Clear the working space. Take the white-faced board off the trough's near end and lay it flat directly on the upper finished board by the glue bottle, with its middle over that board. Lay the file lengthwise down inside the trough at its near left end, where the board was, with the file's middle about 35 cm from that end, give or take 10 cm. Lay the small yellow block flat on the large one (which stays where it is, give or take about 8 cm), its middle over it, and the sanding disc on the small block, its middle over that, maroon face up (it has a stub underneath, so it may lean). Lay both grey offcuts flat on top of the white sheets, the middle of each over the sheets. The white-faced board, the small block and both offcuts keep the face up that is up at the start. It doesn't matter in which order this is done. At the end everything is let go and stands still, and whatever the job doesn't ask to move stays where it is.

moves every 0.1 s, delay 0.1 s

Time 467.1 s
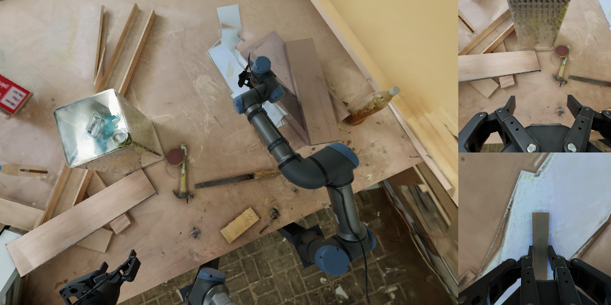C581 R533772374500600500537500593027 L413673191482587545592499539088

R500502500500500500518
R500502500500500500510
R500501500
hold
hold
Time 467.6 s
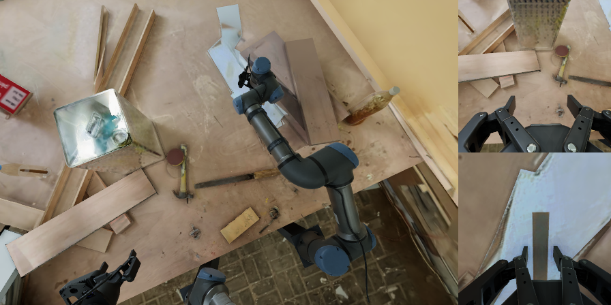C581 R533772374500600500537500593045 L413673191482587545592499539088

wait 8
R500493500
R500487500
R500469499
R500454499
R498447489500498500500
R497449479500496500500
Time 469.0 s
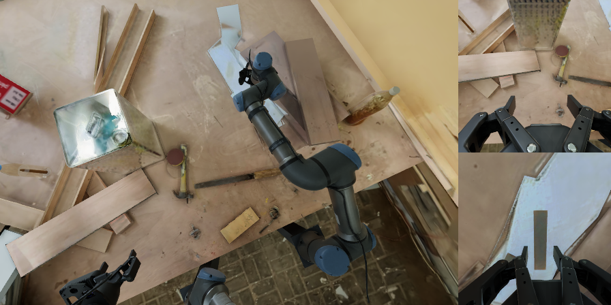C581 R533760373500600500536500593045 L413673191482587545592499539088

R494464459500492500500
R493477446500490500500
R491491433500489500507
R491495430500488500507
R491499427500488500510
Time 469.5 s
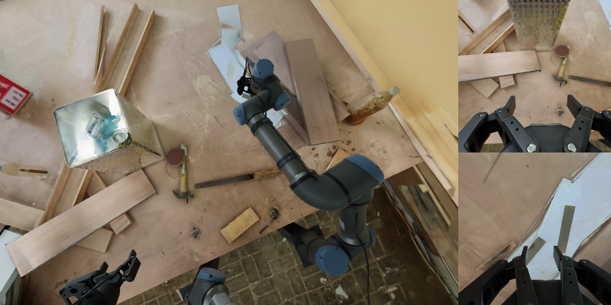C581 R530750348500600499522500597052 L413673191482587545592499539088

R491498429501487500500
R491498428501488500506
R491498428500487500500
R491499428500488501506
R491499428500487501500
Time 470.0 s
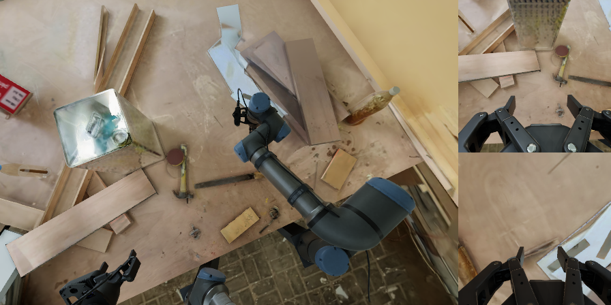C581 R526750315501600500502500600059 L413673191482587545592499539088

R491499428500488501507
R491499428500487500500
R492499428500488500507
R492499428501488500500
R492499428500488500506
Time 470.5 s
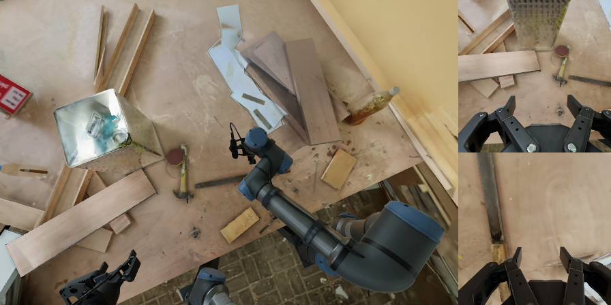C581 R523751282500600500483500599069 L413673191482587545592499539088

R491500428500487500500
R491500428500487500506
R491500428500488500500
R492500428500488500506
R492500428500488500500
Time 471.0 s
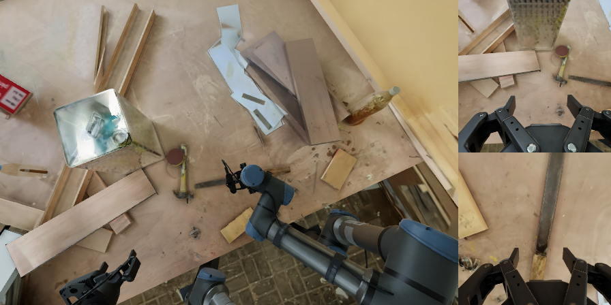C581 R519751252501600500466501594075 L413673191482587545592499539088

R492500427500488501506
R491500428500488501500
R491500428500488501506
R491500428500487500500
R493500435500489500506
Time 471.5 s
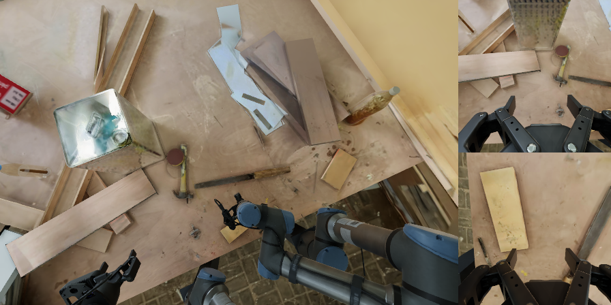C581 R515751216500600500446500584084 L413673191482587545592499539088

R494500443500490500500
R497500461500494500500
R498500473500495500500
R500500489
R500500495
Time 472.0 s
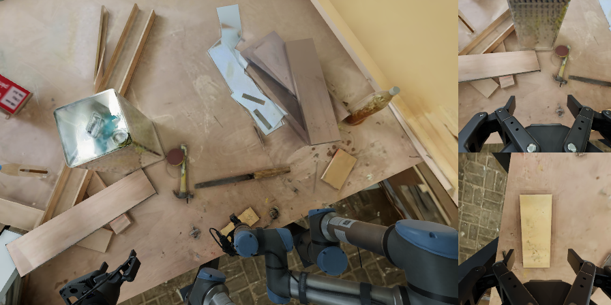C581 R513751198500600500438500578087 L413673191482587545592499539088

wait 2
R500505499
R500512499
R499525497
R499534496
R499538496500501500500
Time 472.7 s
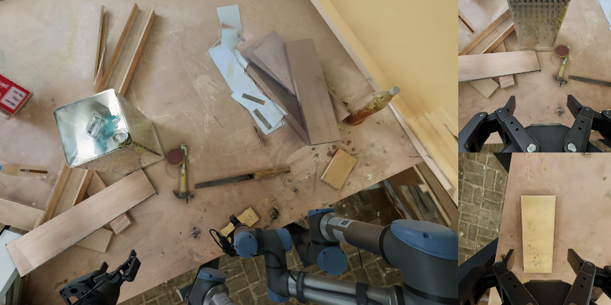C581 R513759198500600500438500578087 L413673191482587545592499539088

R500536497
R500530499
R500525499
R500518500
R500514500
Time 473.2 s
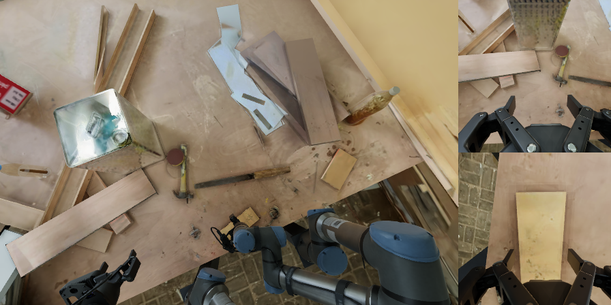C581 R513772197500600500438500579087 L413673191482587545592499539088

R500507500501500499466
R500504500501500499466
R500501500500500500467
R499501500500500500477
R500501500500500500477
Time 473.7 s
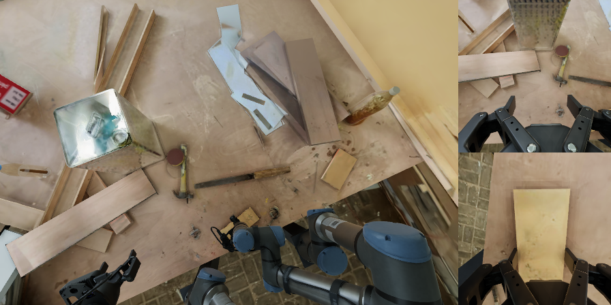C581 R512773197500600500438500579076 L413673191482587545592499539088

R500501500500500500477
hold
hold
hold
hold
